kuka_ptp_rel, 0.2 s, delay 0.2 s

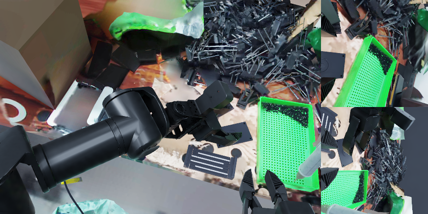R joints 34 -49 24 -156 -42 20 -66, 315 -202 140, 89 -13 -43, -14 -99 0, 33. L joints -66 13 -88 -75 55 27 -13, 489 -199 41, 19 -77 -61, -97 -24 0, 70. Camera 155 17 770, 48 -3 -88, -7 -100 0

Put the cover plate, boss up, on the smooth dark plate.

R: GRIP(33.5)
L: PTP_REL {A1 -0.41, A2 -0.63, A3 -0.34, A4 0.25, A5 -0.09, A6 0.38, A7 -0.88}
L: GRIP(70.0)
